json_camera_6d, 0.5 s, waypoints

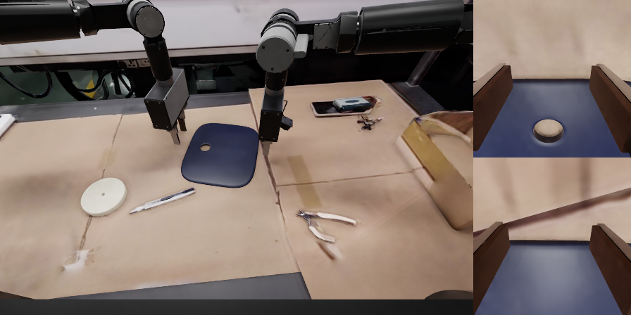R 82 -37 616, 0 65 76, -17 75 -64, 47. L -162 -68 644, 1 64 77, 18 -76 63, 47. Base. Head 0 50. Camera 499, -1 -64 -77
{"right": {"position": [0.082, -0.037, 0.616], "rotation": [0.986, 0.126, -0.112, -0.169, 0.752, -0.637], "gripper": 0.047}, "left": {"position": [-0.162, -0.068, 0.644], "rotation": [-0.984, -0.131, 0.118, 0.177, -0.756, 0.631], "gripper": 0.047}, "base": [0.000, 0.000, 0.000], "head": [0.000, 0.872]}

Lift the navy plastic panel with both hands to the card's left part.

{"right": {"position": [0.081, -0.030, 0.623], "rotation": [0.986, 0.122, -0.113, -0.166, 0.754, -0.635], "gripper": 0.046}, "left": {"position": [-0.162, -0.061, 0.651], "rotation": [-0.984, -0.131, 0.117, 0.175, -0.755, 0.631], "gripper": 0.046}, "base": [0.000, 0.000, 0.000], "head": [0.000, 0.871]}
